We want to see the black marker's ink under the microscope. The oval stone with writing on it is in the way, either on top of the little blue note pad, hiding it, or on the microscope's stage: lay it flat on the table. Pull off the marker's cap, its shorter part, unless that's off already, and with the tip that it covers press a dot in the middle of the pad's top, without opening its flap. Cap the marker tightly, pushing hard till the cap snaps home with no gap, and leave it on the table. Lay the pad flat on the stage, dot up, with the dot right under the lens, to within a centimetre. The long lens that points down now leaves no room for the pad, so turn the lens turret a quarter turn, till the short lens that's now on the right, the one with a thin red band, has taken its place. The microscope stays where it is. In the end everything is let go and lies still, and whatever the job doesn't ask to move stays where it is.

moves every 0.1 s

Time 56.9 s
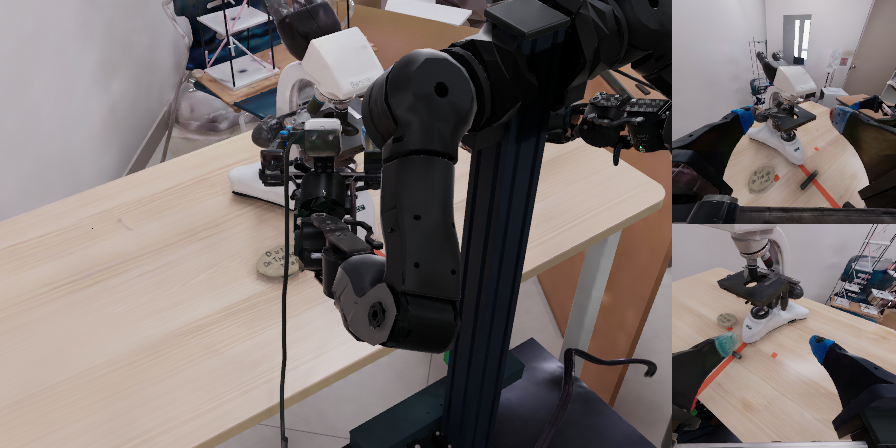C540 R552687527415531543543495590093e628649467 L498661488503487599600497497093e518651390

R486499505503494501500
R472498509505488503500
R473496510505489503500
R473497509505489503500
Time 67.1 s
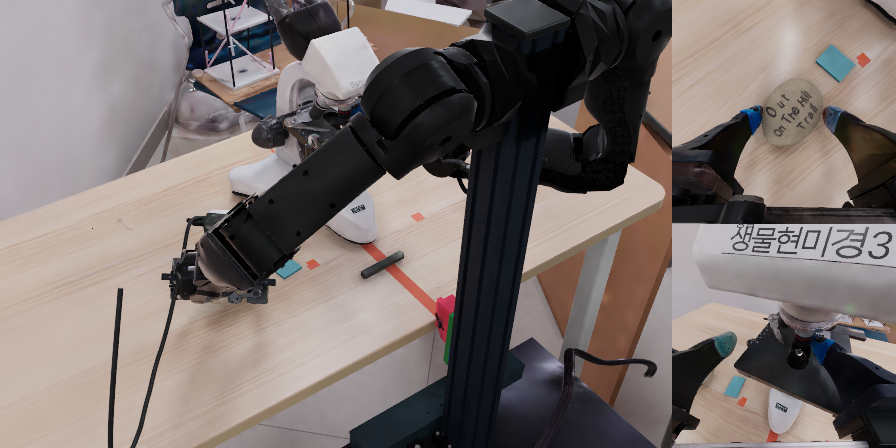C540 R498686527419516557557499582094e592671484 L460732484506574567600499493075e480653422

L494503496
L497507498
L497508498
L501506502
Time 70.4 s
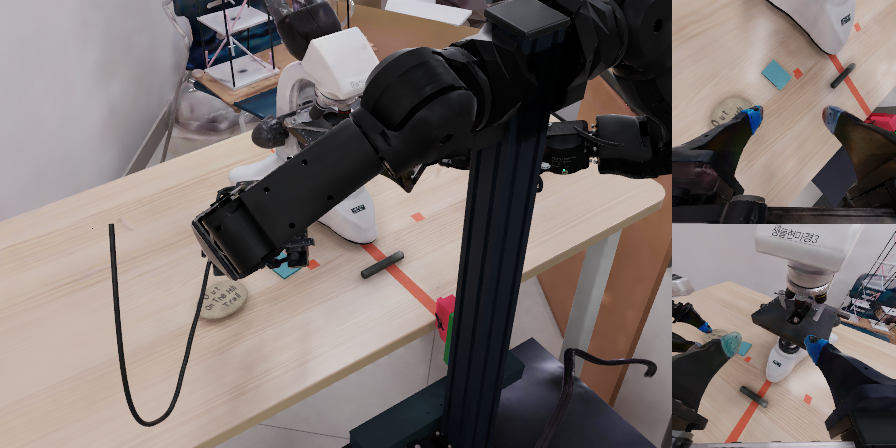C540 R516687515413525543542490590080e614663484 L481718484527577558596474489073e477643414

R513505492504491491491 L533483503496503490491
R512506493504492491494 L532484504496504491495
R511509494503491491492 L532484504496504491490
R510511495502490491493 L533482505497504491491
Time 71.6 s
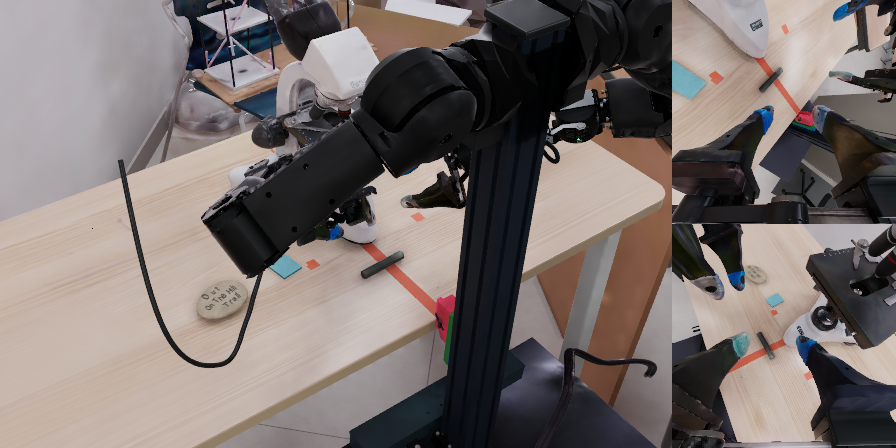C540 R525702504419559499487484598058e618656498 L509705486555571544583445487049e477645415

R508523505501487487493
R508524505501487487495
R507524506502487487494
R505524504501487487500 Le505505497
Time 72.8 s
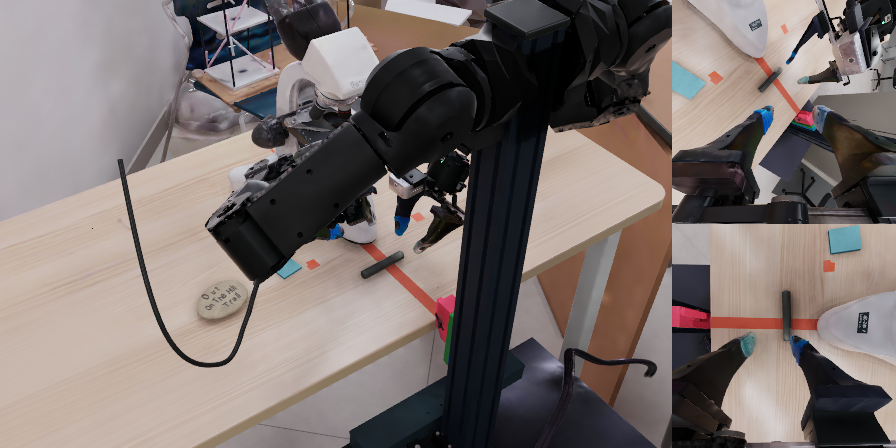C540 R529727501456584468442501582044e599659510 L510705486555572543583445486049e479646414

R495509510502502501500e491496509 Le506507497
R495507509502502501500e492495510
R496506510
R495505511502502500500
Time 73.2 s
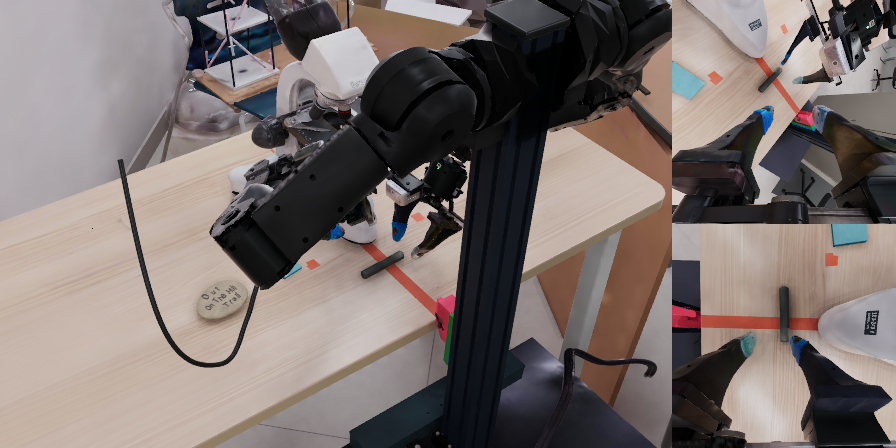C540 R528731502457584468442501581044e596659511 L510705486555571544582445486049e480648413

R493505509
R495504510
R497501509 Le505506498
R498499508 Le505505498
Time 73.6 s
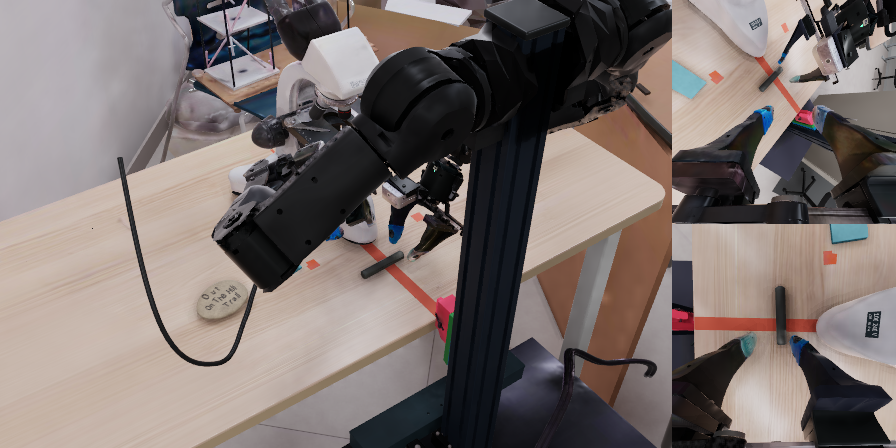C540 R527732502456584468442501582044e594659511 L509705486555572543583445486049e480648413

R497499507
R497498507
R498498507
R499499506
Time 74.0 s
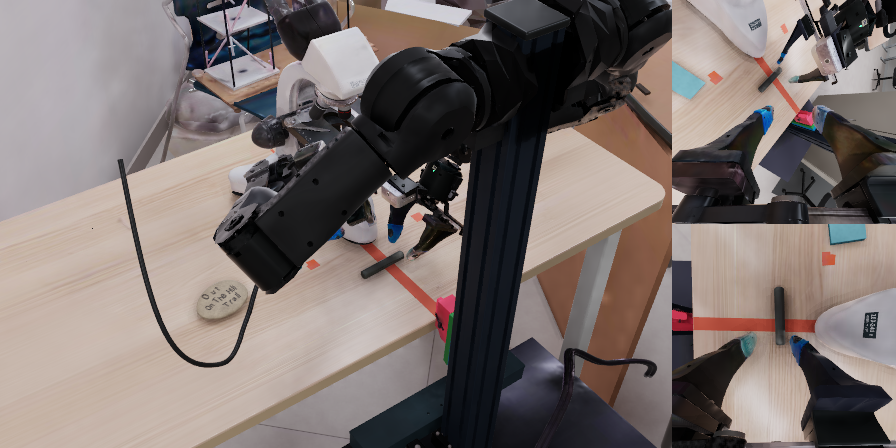C540 R526732503456584469442501582044e594659511 L510705486555571544582445486049e481649413

R499499504
R499499503
R499500502
hold
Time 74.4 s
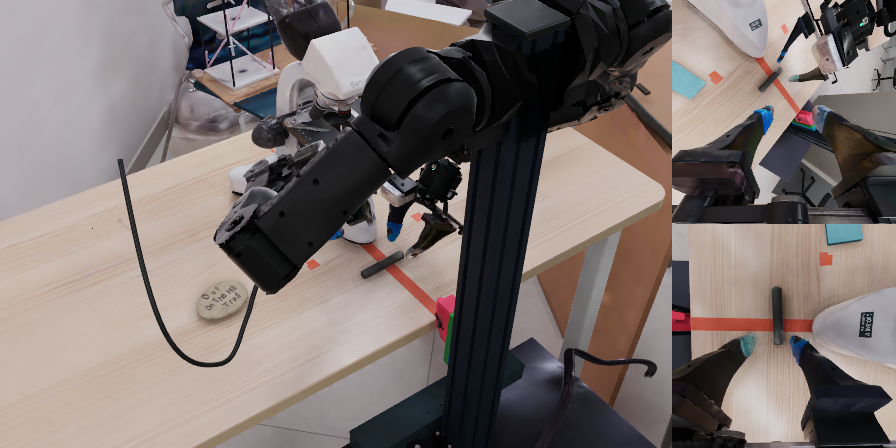C540 R526732503456584469443500582044e594659511 L510705486555571544582445486049e481649413

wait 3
R500507502500502500500
R499514504499503500500
R500518502
R500517499
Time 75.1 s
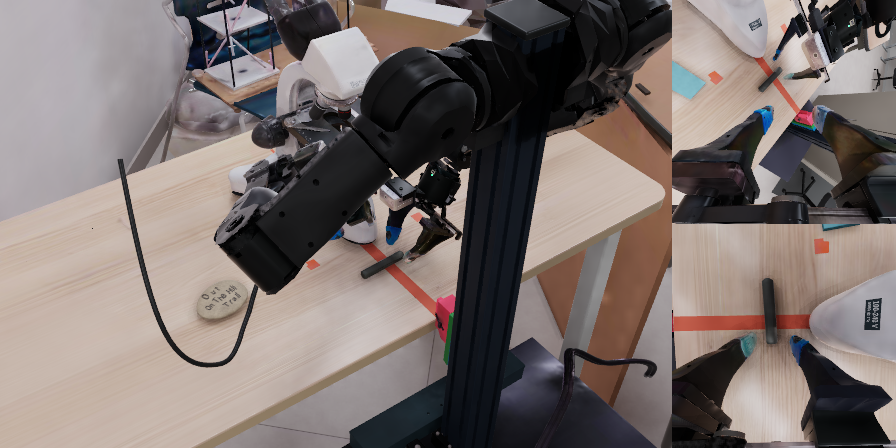C540 R526737506454584470446500584044e592660511 L510705486555571544582445486049e481649413

R501511498500500499460
R501504499500500500460
R501502498500500500471
R502502499500500499486
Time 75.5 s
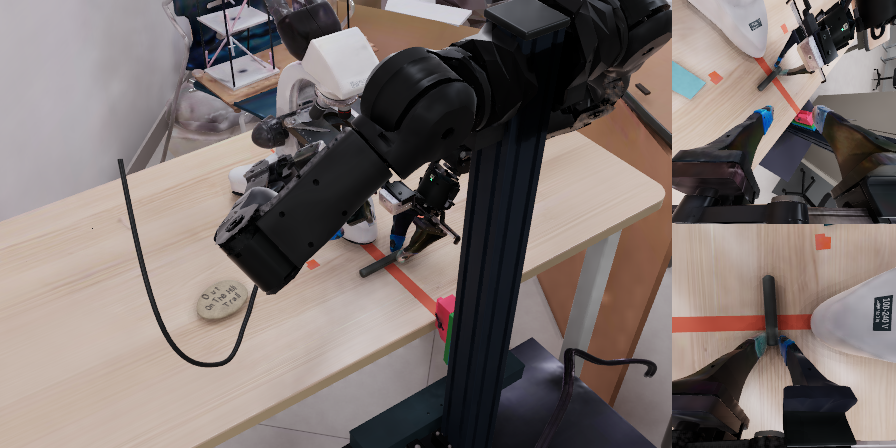C540 R525738506454583471446500584016e591661510 L510705486555571544582445486049e481649413

R502502499500500499486
R502502498500500499486
R501486497
R500472497 L499500500501500501500
R498475497 Le506506497
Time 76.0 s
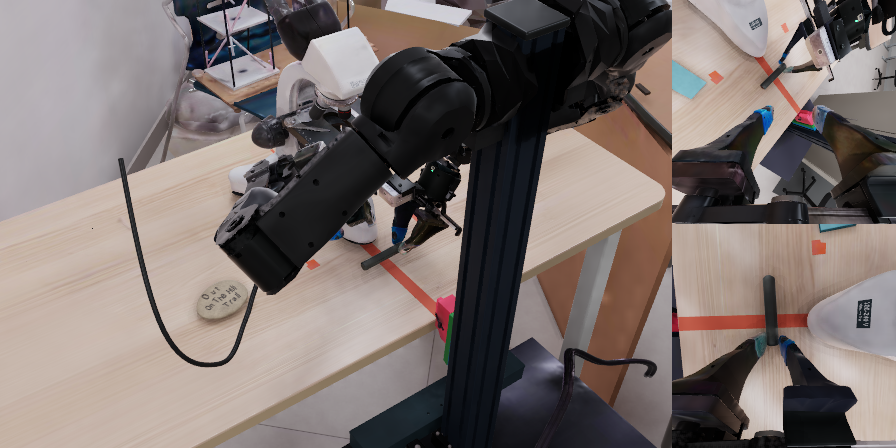C540 R526734506455585472447500585016e593659511 L510705486555572543583446486049e481649413

R495483494497499508490 Le506506497
R496488492495498513490
R499490493494499516490
R499491493494499517490
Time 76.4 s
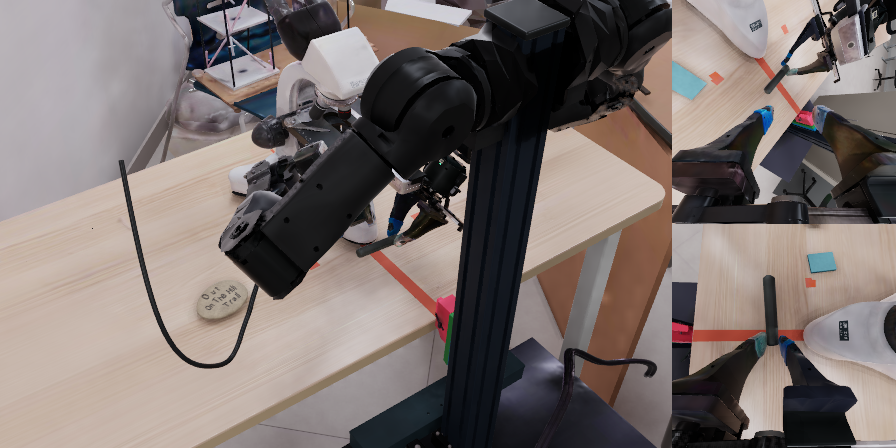C540 R523727503440572466445494583016e597658511 L510705486554571544583446486049e482651412

R499493492494499517490
R500495492494500517490
R500495491493500517490 Le506506499
R499495491493499517490 Le507507499
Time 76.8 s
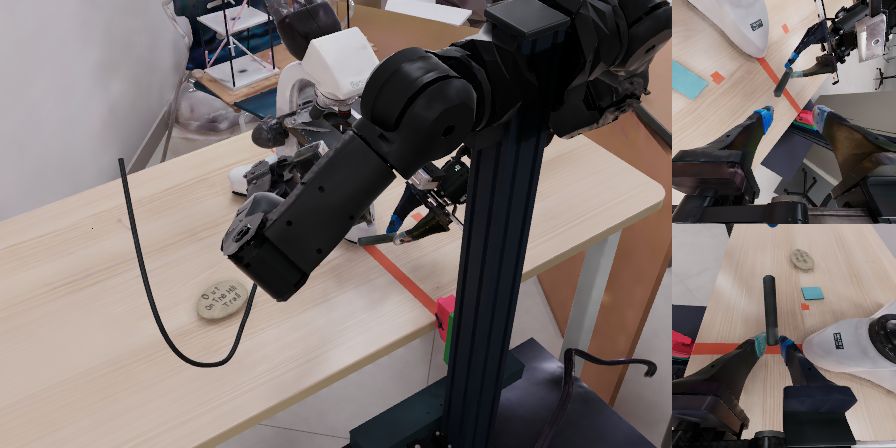C540 R522723501424552460447486584016e599659510 L509705486554572544583446486049e483651412

R498496491494499515490
R498496492494499513490
R499497493495499511490
R499497494496500510490e493510488
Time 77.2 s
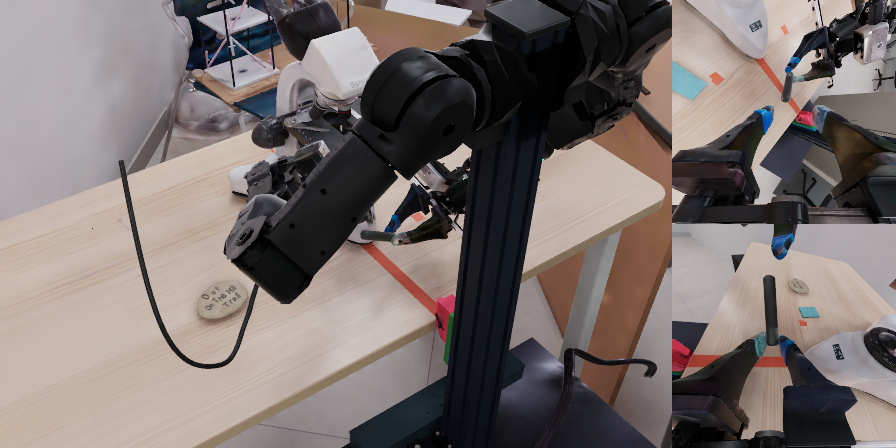C540 R521721498417534455448482583015e595662508 L509705486554571544583446486049e484652412

R498497493496500511490e491511486
R497495494494501512490
R498498498497501507490 Le505505500
Le505505500
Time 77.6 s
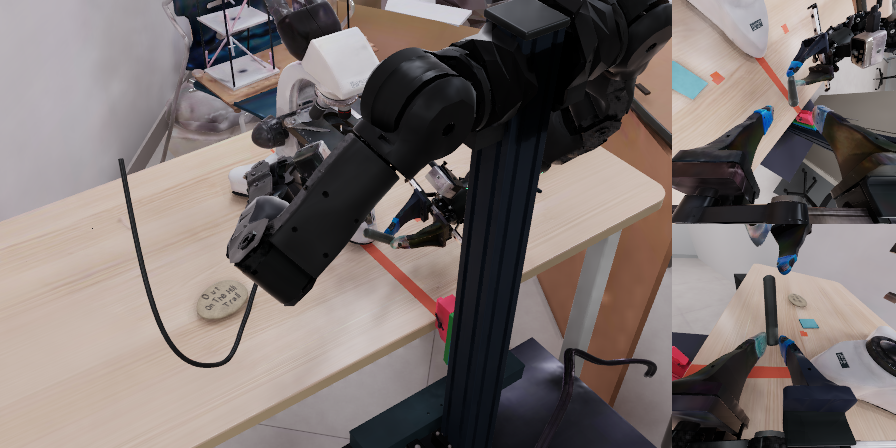C540 R520720496414522454450480584015e592665504 L509705486554572544583446486049e485653412

hold
R499498499
R499498499
hold
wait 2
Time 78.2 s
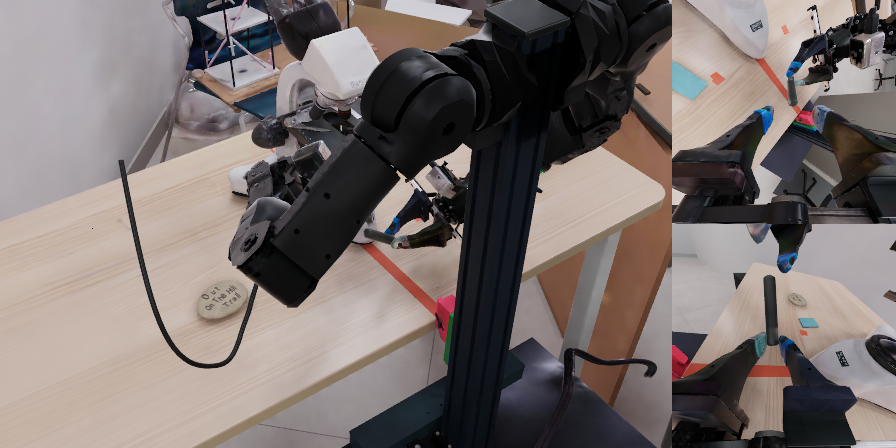C540 R520720496414522454450480584015e592665504 L509705486554571544583446486049e485653412

hold
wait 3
L506508504
L511514506
L512512506500500498500
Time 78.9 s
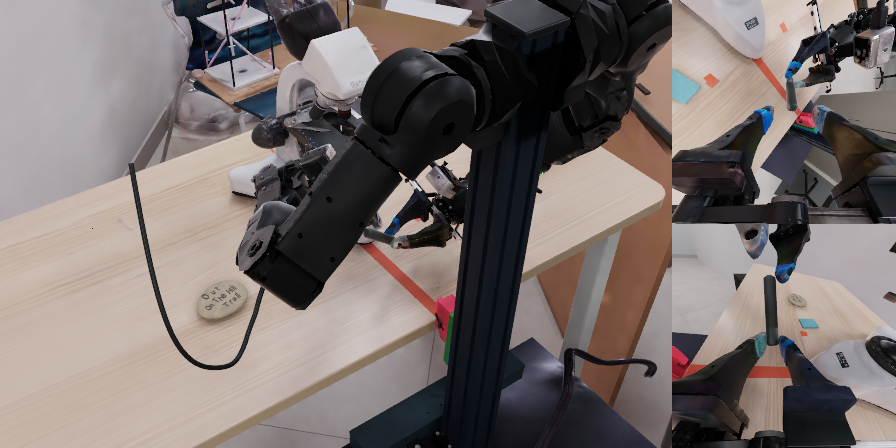C540 R520720496414522454450480584015e592665504 L512707487555571544583446485049e487656413

L509510505
L506509506
L506508506
L504506506
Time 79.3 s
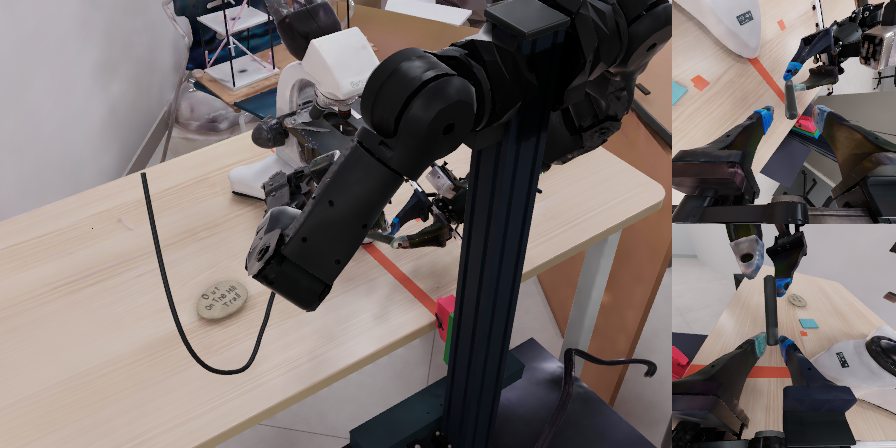C540 R520720496414522454450480584015e592665504 L515711489555571544582445485049e489658415

L503506505
L503506505
L504506505
L504505505
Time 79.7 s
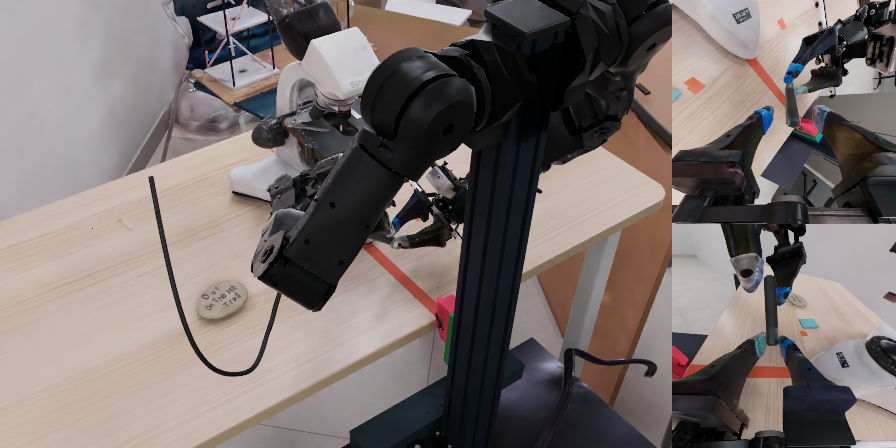C540 R520720496414522454450480584015e592665504 L517713490556571544582445485049e490660416

L503504504
L501502503500500500460
L499501502500500500460
L499500502500500500465
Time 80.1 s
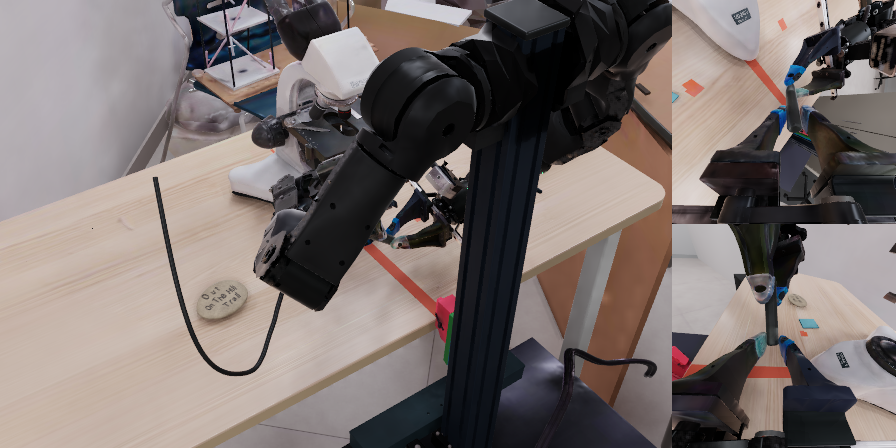C540 R520720496414522454450480584015e592665504 L517714491555571544582446485016e490661417

L499500501500500500484
L499500501500500500486
L500500501500500499486
L500500501500500500486
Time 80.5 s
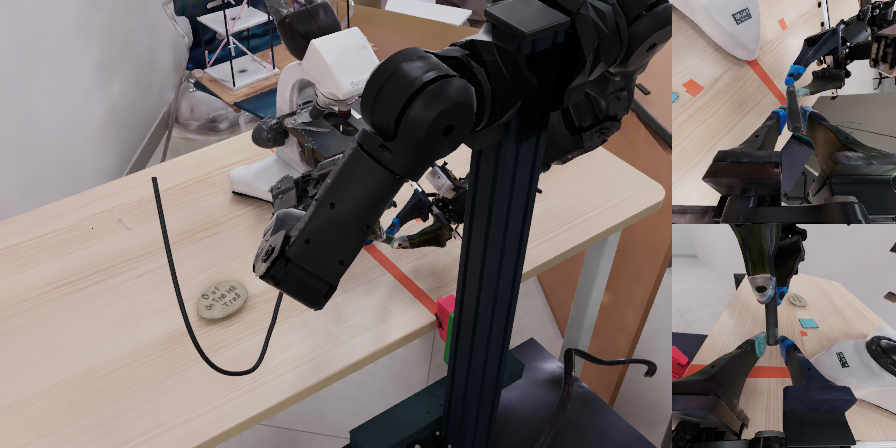C540 R520720496414522454450480584015e592665504 L517714491555571543582445485015e490661417

hold
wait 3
L494492495
L488485489
L484480485
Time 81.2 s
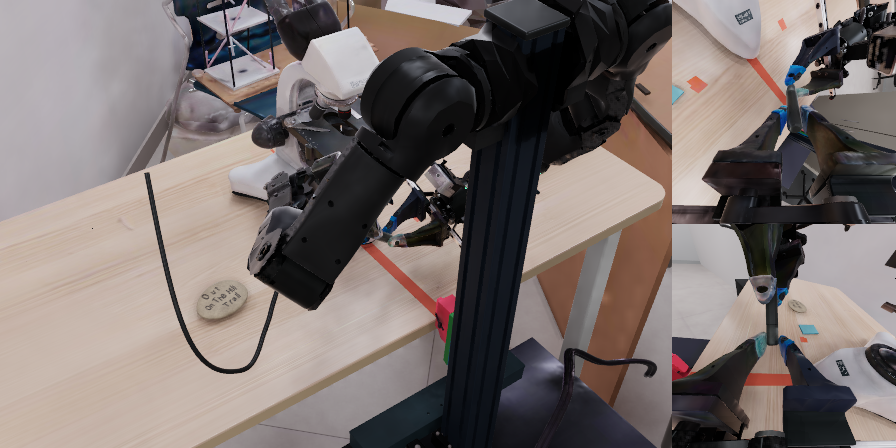C540 R519717494414517452450479584015e591665504 L515711489556571543582445485015e488658415

R503505503 L482479485
R507511507502501495490 L476480487499500502490
R507509507502501496490 L473481489498500504490
R498497499 L471496499492501510490
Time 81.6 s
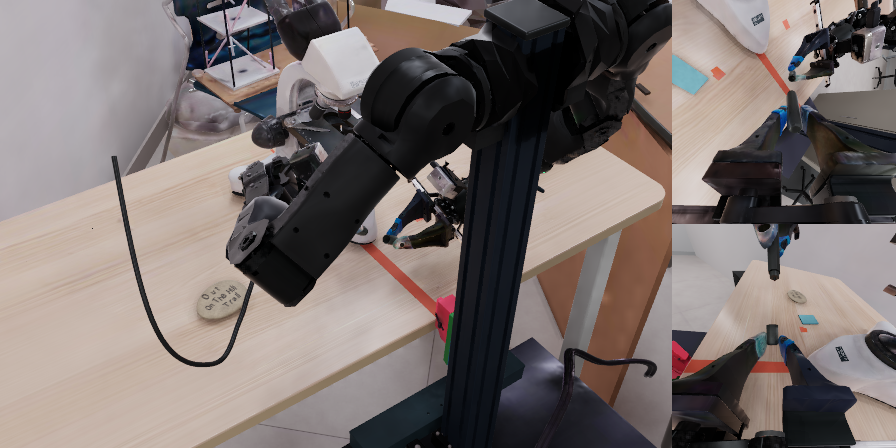C540 R521721497414523455450480585015e592664504 L507705484553575540584447487015e484653412

R496495497 L469507510489501514490e498511522
R497497498 L470511521489500514490e500517533
R498498499 L471513521489499513490
R498499499 L469512522489499515490
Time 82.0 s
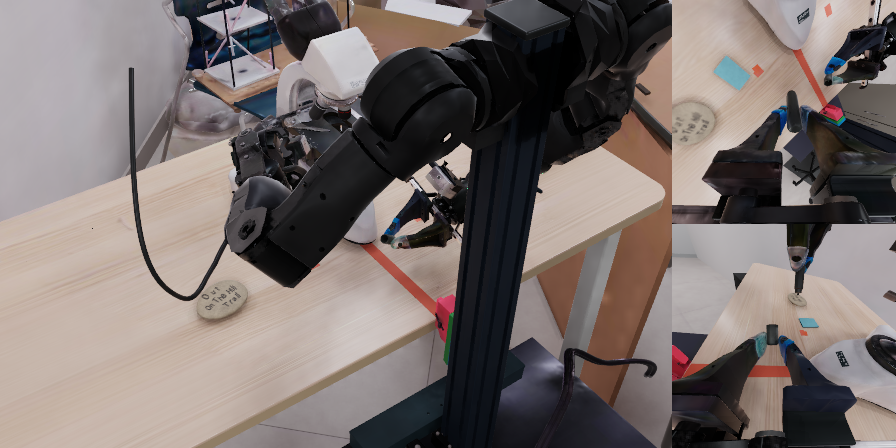C540 R520720496414522454450480584015e592665504 L495709490537589527593464493015e483657424

L470514520488499515490
L471513520487500514490
L472513518487500513490e494494541
L482508512493499508490e494492526
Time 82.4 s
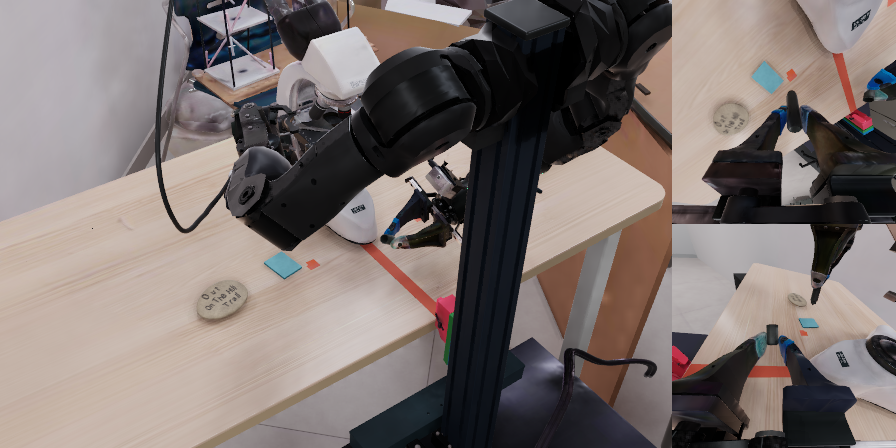C540 R520720496414522454450480584015e592665504 L485714498520597512598480497015e482657439

L485510507494499507490
L486514506494500507490
L488514506494500506490
L494513505497500503490
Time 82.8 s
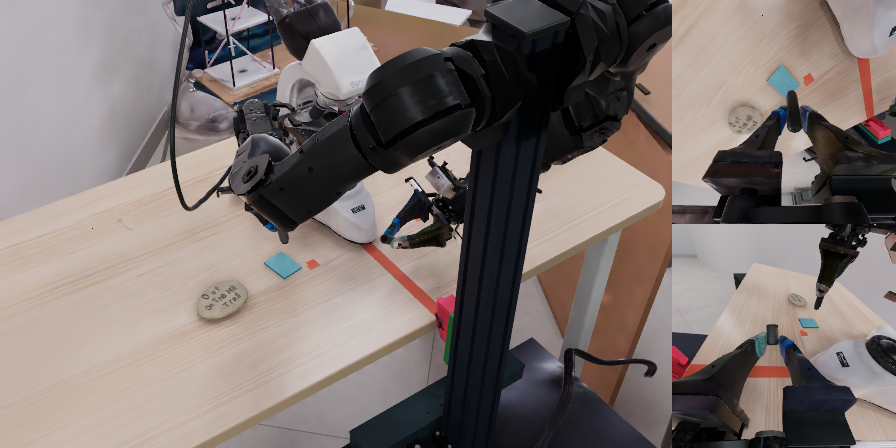C540 R520720496414522454450480584015e592665504 L480719500511599505599489499015e483656446

L496513501
L499512499e499498503
L499510498e498497502
L497508498
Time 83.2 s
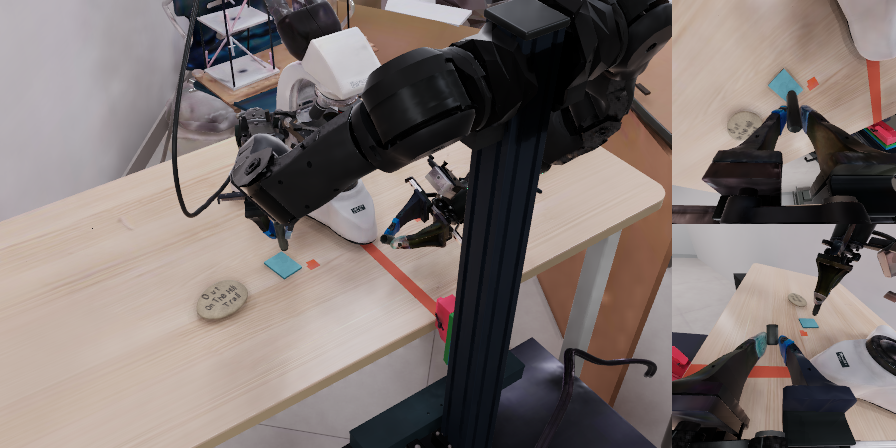C540 R520720496414522454450480584015e592665504 L479723501511599504599489499015e483656448

L497508498
L498508499
L500508500
L499505499
